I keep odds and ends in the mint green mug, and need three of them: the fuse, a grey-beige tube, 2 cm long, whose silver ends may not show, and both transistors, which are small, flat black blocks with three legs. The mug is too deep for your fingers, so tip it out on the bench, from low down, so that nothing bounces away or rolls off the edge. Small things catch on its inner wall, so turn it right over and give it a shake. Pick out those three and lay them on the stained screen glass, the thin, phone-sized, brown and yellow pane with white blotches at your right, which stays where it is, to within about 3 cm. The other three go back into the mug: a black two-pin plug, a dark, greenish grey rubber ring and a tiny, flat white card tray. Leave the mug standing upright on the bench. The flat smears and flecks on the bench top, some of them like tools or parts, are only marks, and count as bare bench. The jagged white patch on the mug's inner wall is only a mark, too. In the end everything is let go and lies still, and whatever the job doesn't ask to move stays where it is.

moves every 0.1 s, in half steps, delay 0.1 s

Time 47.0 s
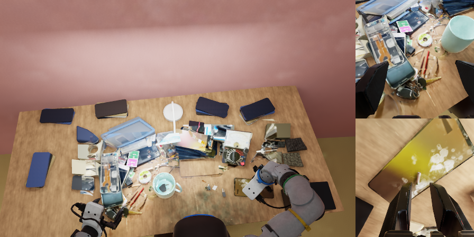C563 R573750304495600497425499567022e581670276 L444717279529558576594498466082e447714219

R412500475500422500500
R404504475500416500500e476504526
R399500478502414502500e470506530
R409500483502422502500
R419498484502430502500
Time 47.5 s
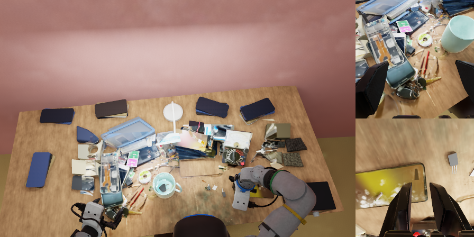C563 R554750298499600493401500514022e577669280 L444717279529558576594498466082e447714219

R441498487502450502500
R456496493502466502500
R476496496502482502500
R484496499502492502500
R490496499
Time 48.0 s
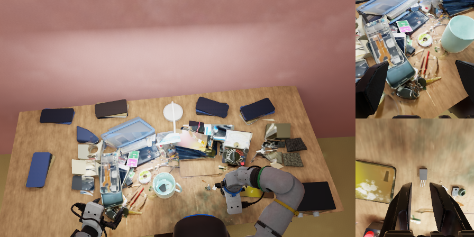C563 R544750296501600494401500484022e571670285 L444717279529558576594498466082e447714219

R492496501
R492496501
R492496501
R494498502
R496498502
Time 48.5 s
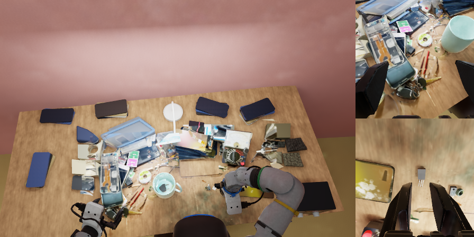C563 R544750296501600494401500483022e571670285 L444717279529558576594498466082e447714219

hold
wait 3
R498516500
R498532500498502500500
R500538502
R502534504
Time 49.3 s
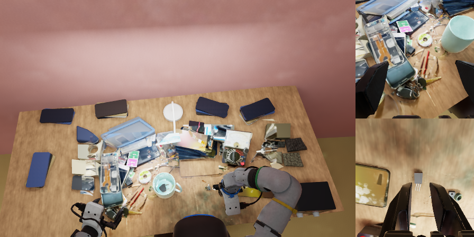C563 R543753295500600493402499482022e570672286 L444717279529558576594498466082e447714219

R504526502
R504520500
R506514500
R506514498
R506510498500500500478
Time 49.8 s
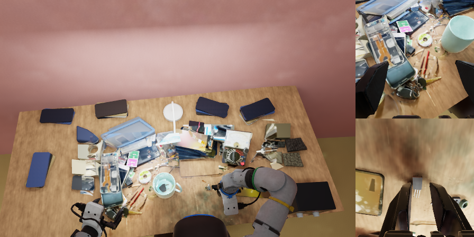C563 R542757296500600494401499483022e569675287 L444717279529558576594498466082e447714219

R506506498500500500478
R502506496498500500490
R504506496498502500490
R504506496498502498490
R504486494
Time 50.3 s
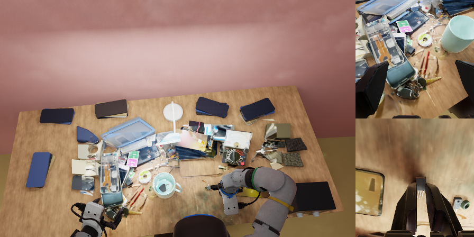C563 R542758296500600494402499482010e569675287 L444717279529558576594498466082e447714219

R504470494
R504456494
R501454490
R501470492
R499488492
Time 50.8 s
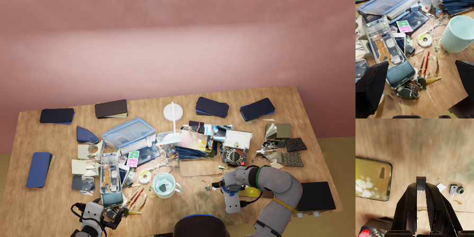C563 R543750297501600495401500483010e570671285 L444717279529558576594498466082e447714219

R500498494
hold
hold
hold
R514500499500508502490
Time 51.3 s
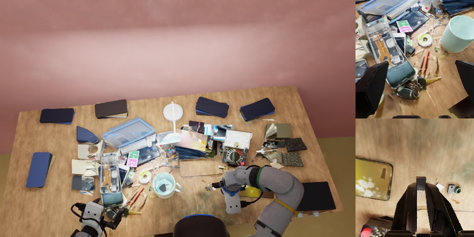C563 R543749296501600494401500483010e571670285 L444717279529558576594498466082e447714219

R530500502500516502490
R568502505500532500490
R600506506498544498490
R614514507498552498490
R610522504496550498490
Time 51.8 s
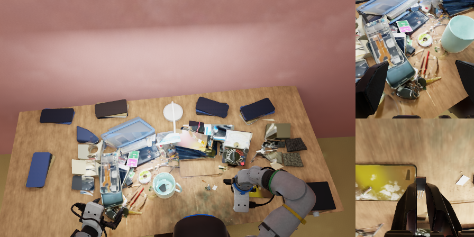C563 R555749298498600495400498505010e577669280 L444717279529558576594498466082e447714219

R582534502496536498490
R556538502498522498490
R528534500500510500490
R516526501
R510516501
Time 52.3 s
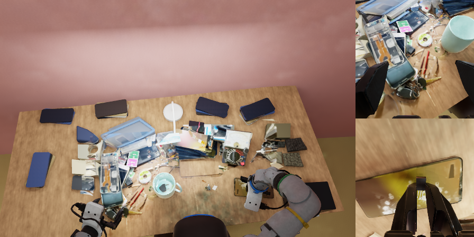C563 R568755299496600494404498526010e581672277 L444717279529558576594498466082e447714219

R510510499
R510506497498500496517
R510504495498500496517
R508504495498500496513
R508504495
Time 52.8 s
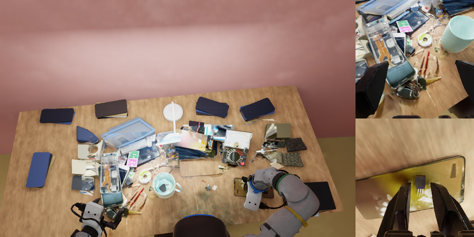C563 R568756299496600495404497526025e580673278 L444717279529558576594498466082e447714219

R506504496
R504502496
R502502498
R502494500
R502486498
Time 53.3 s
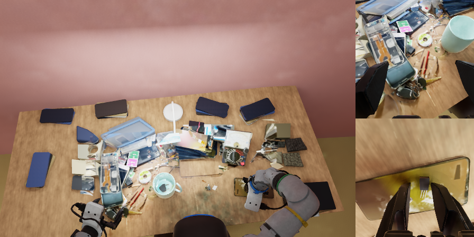C563 R569756299497600494404499527025e580673278 L444717279529558576594498466082e447714219

R488472499500504500500
R474464502500508502500
R443466506498520502500
R419470510500530504500
R389482513500540504500
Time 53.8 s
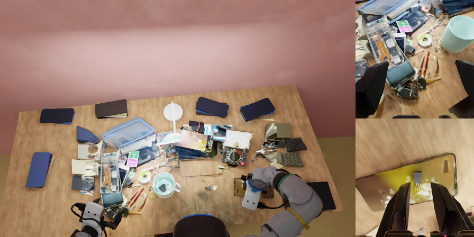C563 R565751299499600494406501533025e580670277 L444717279529558576594498466082e447714219

R373492514500548504500
R377498515502546502500
R394494516502544502500
R425494514502534502500
R447492512502524502500
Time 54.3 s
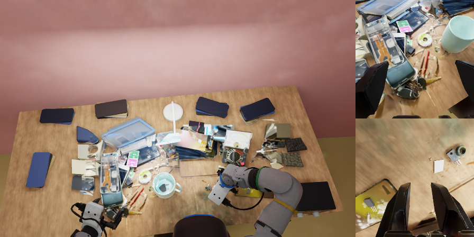C563 R541751302497600495419500558025e570672286 L444717279529558576594498466082e447714219

R469492508502514502500
R484494505502506502500
R490494503
R490494503
R490494503
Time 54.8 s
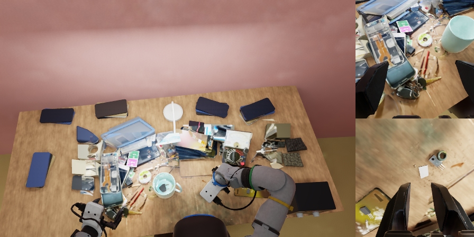C563 R537751303497600496424500565025e567673288 L444717279529558576594498466082e447714219

R490494503
R492494501
R494496502
R496498502
hold
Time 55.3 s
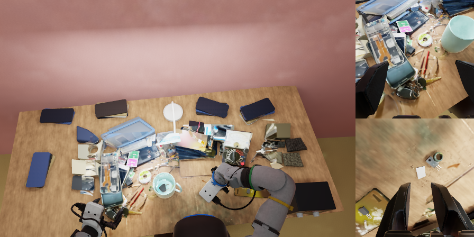C563 R536750303496600496424499565025e567673288 L444717279529558576594498466082e447714219

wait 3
R500514504
R500530506
R502538506
R504536504
R506528502
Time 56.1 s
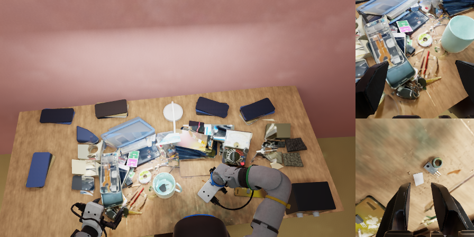C563 R535754303495600495424499565025e565676289 L444717279529558576594498466082e447714219

R506522502
R508518501
R508520501
R508514499
R506510500
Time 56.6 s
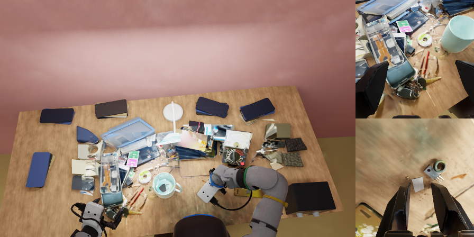C563 R535758303495600495424499565026e564679289 L444717279529558576594498466082e447714219

R506510498500500500474
R506510498500500498474
R504510498502500500487
R506510498500500500488
R504510496500500500488
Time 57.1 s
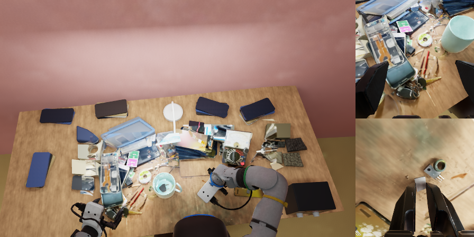C563 R535758303495600495424500565012e564679289 L444717279529558576594498466082e447714219

R504510498500500500488
R506492498
R506474496
R506458494
R502454494
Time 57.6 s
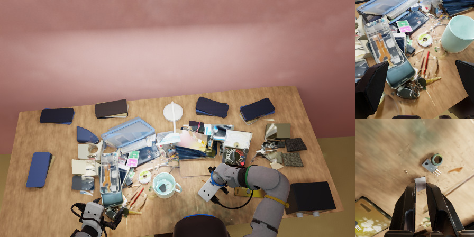C563 R535755304495600497424498565012e565677289 L444717279529558576594498466082e447714219

R500470494
R500488496
hold
hold
hold
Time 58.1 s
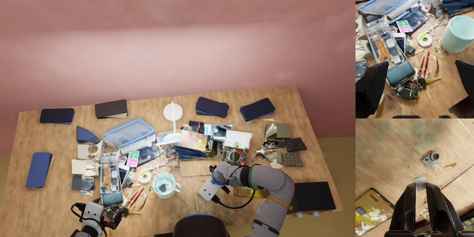C563 R535750304495600496424499565012e566673288 L444717279529558576594498466082e447714219

R492494499500504500490
R480486498500508500490
R454468498500518500490
R432456499500526500490
R408440497498536500490
R396430498498542500490
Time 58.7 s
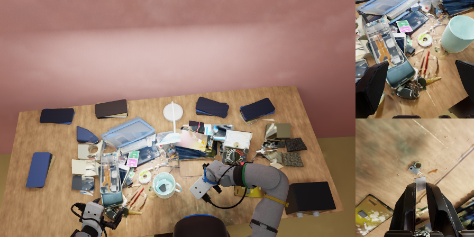C563 R526744304494600497431499572012e560671290 L444717279529558576594498466082e447714219

R388432497498542502490
R390436502500542502490
R391454504498532502490
R393466508500526502490
R407494511500516502490
